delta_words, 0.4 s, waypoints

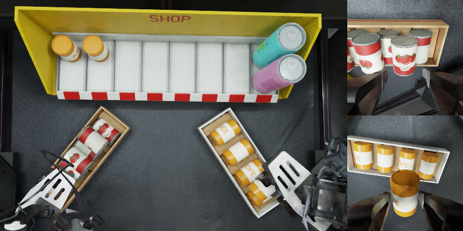R 210 554 -117, -15 99 -7, 65 5 -76, 41. L -252 599 -123, -21 97 16, -62 0 -79, 47. Camera 708, 3 100 5, 100 -3 0

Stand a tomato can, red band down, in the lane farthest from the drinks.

R left 104 up 33 away 78 tipaway 28 ccw 23 tipright 3 close 13 L left 1 up 1 away 2 tipaway 0 close 1
